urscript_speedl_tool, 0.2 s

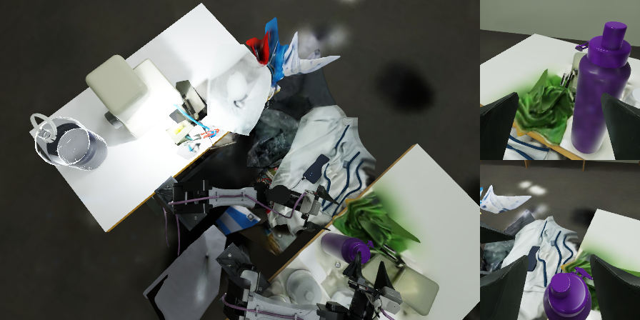R 368 869 -139, 41 6 91, 91 0 -41, 65. L 297 980 -17, 92 -16 -36, -37 -2 -93, 86. Camera 1256, 0 99 17, 100 0 0

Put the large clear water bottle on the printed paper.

speedl(in_tool([0.000, -0.002, -0.001, 0.01, 0.00, 0.00]), a=5) # right
rq_move(62) # right
speedl(in_tool([0.002, 0.001, -0.001, 0.00, 0.00, 0.00]), a=5) # left
rq_move(0) # left
